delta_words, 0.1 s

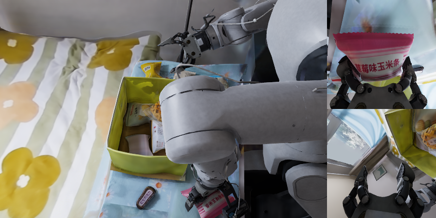R 4 664 750, -91 31 -26, 40 74 -53, 87. L 124 898 392, 0 100 2, -84 1 -55, 117. Camera 923, 0 77 63, 100 0 0

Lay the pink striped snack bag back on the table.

R left 14 up 12 near 17 tipaway 5 ccw 5 tipleft 7 close 1 L left 3 up 26 near 1 tipaway 6 ccw 6 tipright 1 close 2
